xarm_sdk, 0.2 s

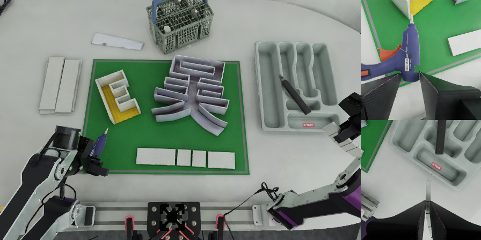R 222 -490 161, 0 0 -100, 52 -86 0, 7. L 162 259 80, 26 -10 -96, -33 -94 1, 30. Camera 0 -6 861, 35 -2 -94, -1 -100 1
right.set_servo_cartesian([222.5, -490.4, 161.0, -179.9, -0.3, 31.2])
right.set_gripper_position(65)
left.set_servo_cartesian([161.6, 258.7, 79.6, 179.5, -16.1, -19.0])
left.set_gripper_position(283)

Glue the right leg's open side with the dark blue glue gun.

right.set_servo_cartesian([222.4, -490.1, 161.0, -179.9, -0.3, 31.3])
right.set_gripper_position(0)
left.set_servo_cartesian([167.6, 258.6, 93.4, 180.0, -17.6, -19.2])
left.set_gripper_position(0)
